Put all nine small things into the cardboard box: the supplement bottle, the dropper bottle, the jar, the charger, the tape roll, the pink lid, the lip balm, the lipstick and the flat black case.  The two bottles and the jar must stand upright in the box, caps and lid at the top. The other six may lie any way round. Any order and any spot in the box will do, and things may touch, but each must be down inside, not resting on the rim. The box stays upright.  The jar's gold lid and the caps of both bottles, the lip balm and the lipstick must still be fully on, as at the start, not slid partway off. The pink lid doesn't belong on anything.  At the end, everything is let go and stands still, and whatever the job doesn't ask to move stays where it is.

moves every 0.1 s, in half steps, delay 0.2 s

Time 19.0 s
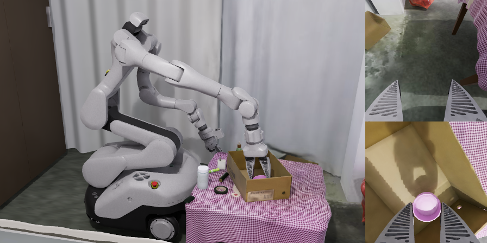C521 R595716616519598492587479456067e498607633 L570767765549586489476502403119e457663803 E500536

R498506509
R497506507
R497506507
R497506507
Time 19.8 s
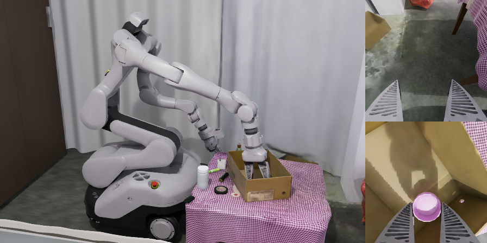C521 R594719614519598492586479454067e498609634 L570767765549586489476502403119e457663803 E500536

hold
R500504500
R499510502501498498500
R501512504
R499512502
R500508502
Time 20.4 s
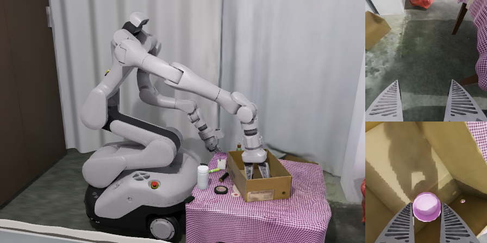C521 R594720613519598492586479454067e498610634 L570767765549586489476502403119e457663803 E500536

R503506503
R505504505
R505502505500500500515
R503500505500500500515
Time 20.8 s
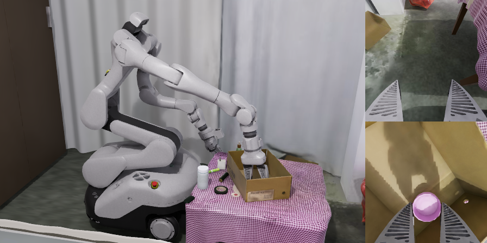C521 R593722613519598492586479454067e497611634 L570767765549586489476502403119e457663803 E500536

R501498506500498500511
R501498504
R502486500
R501472498
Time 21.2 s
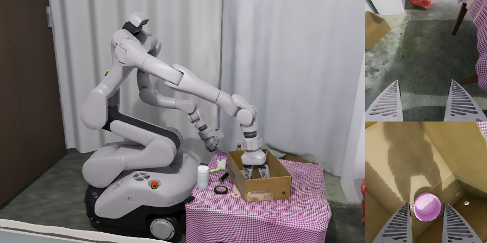C521 R594723614519598492586479454080e498611635 L570767765549586489476502403119e457663803 E500536

R501468496
R499480494
R499490494
R497496497
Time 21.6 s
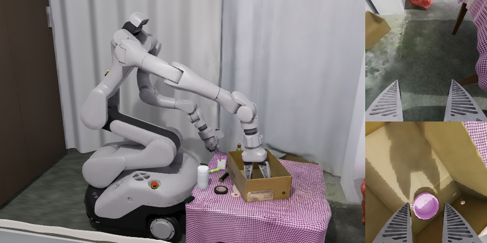C521 R594719614520598492587479454080e497609633 L570767765549586489476502403119e457663803 E500536

R497498497
R499498496
R499498496
R499498496
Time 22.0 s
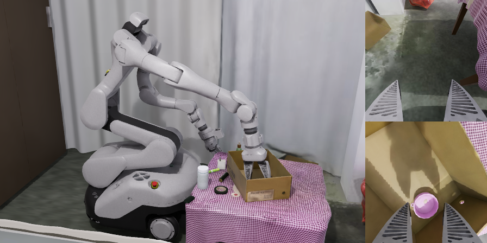C521 R594718614520598492587479454080e497608633 L570767765549586489476502403119e457663803 E500536

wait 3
R501488498500496500500e497492495
R507460496500484498500e494472481
R512424499498468499500e486446464
R503392497498456499500e476424452
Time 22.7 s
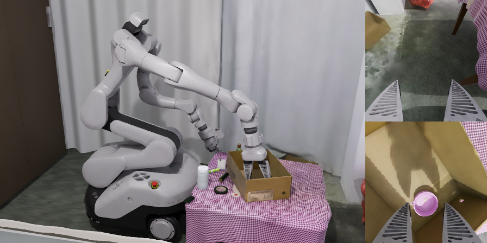C521 R594717614519598492588479457080e497606631 L570767765549586489476502403119e457663803 E500536

R481374498499448502500e462408443
R448370498497442507500e447400440
R418374501496438509500e433402442
R390386505497438513500e422410448
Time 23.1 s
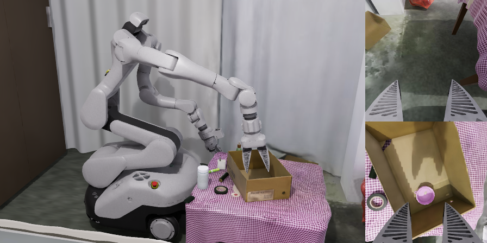C521 R589698613517598496598482487080e491593622 L570767765549586489476502403119e457663803 E500536

R373402511499442515500e418424457
R378418514501448514500e420442465
R391436515501454512500e431460475
R415454514500464508500e444474482
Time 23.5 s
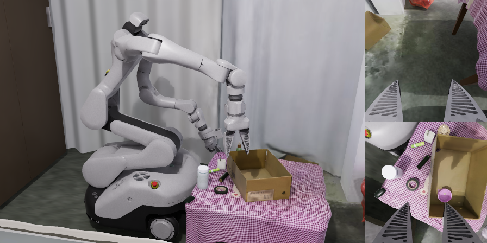C521 R567681613507600499597493525080e478577613 L570767765549586489476502403119e457663803 E500536

R449470512501478504500e465486490
R483484506502490500500e485494495
R497496503
hold
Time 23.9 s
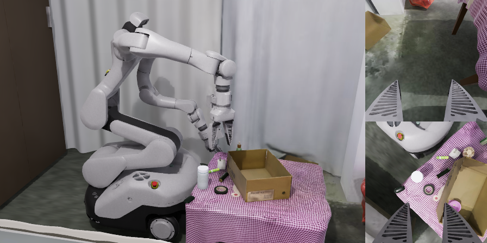C521 R548672615500600500587500549080e467572609 L570767765549586489476502403119e457663803 E500536

R501500504
R501500504
R501500504
hold
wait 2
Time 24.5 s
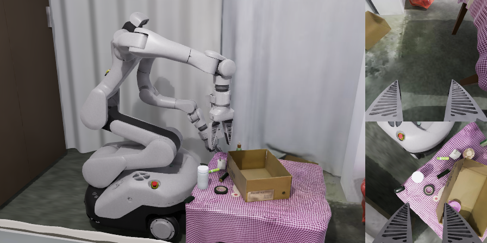C521 R548672615500600500587500549080e466571609 L570767765549586489476502403119e457663803 E500536

R506518499e509504502
R516570496500502502500e528522506
R519634494499504502500e548546513
R516680498e557568517
R505694505e557580524
R493676512499498504500e547580524
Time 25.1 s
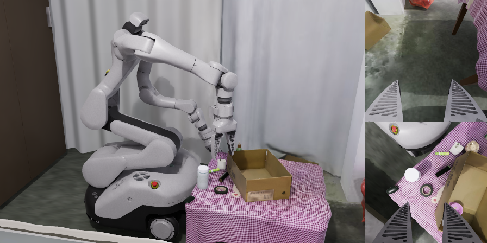C521 R552685615501600500587499549080e471575610 L570767765549586489476502403119e457663803 E500536

R489620513e529558518
R491554506e512526509
R500514500
R503502497
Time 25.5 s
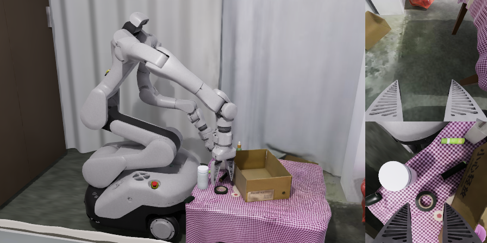C521 R552717617500600500587500550080e480589614 L570767765549586489476502403119e457663803 E500536

R501502498
R501502498
hold
hold
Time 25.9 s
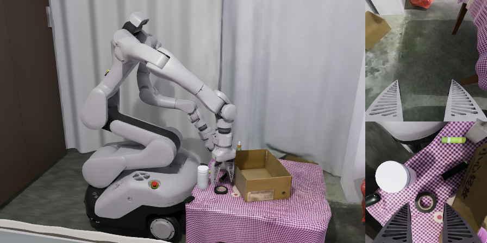C521 R552718617500600500587500550080e480590614 L570767765549586489476502403119e457663803 E500536

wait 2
R500510500
R498518499
R496522499
R498518499501500498500
R498516499
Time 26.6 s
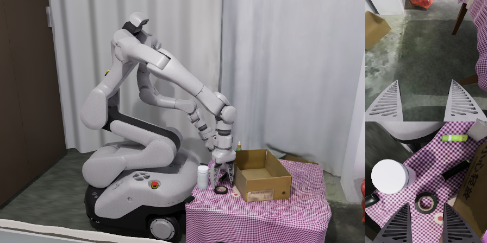C521 R552721617500600500587500549080e480591614 L570767765549586489476502403119e457663803 E500536

R498516499
R498516499
R498510500
R500508502
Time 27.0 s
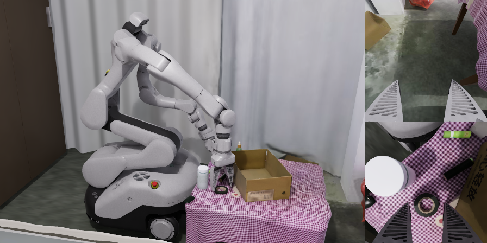C521 R552724616501600500587499549080e480593615 L570767765549586489476502403119e457663803 E500536

R502510501
R502508501
R501506504
R501506506
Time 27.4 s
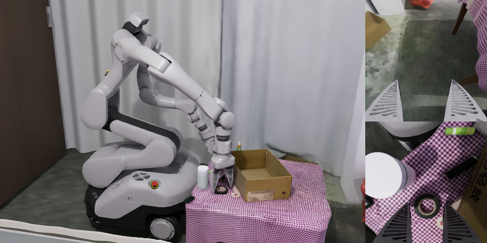C521 R551726616501600500587499548080e481594615 L570767765549586489476502403119e457663803 E500536

R501502504
hold
R501500504500498500494
R501500504500498500494
